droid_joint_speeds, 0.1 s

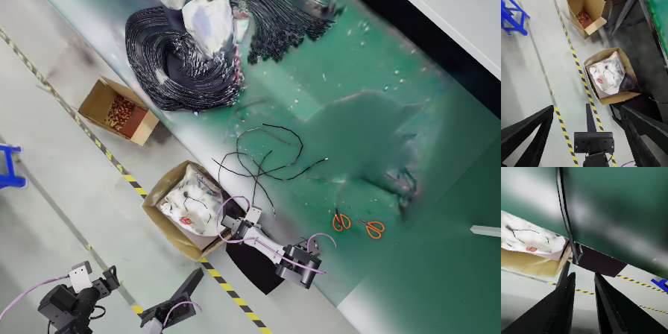R joints 39 95 48 -46 0 84, 190 -157 21, -4 -3 -100, -70 -71 5, 25. L joints 13 74 90 -80 6 12, 267 354 300, 45 -1 -89, 0 -100 1, 90. Camera 283 -208 1235, 12 -5 -99, -40 -92 0

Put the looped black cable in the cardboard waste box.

[-0.03, 0.13, -0.08, 0.24, -0.03, -0.04, 0.71, 0.00, 0.00, 0.00, 0.00, 0.00, 0.00, 0.00]
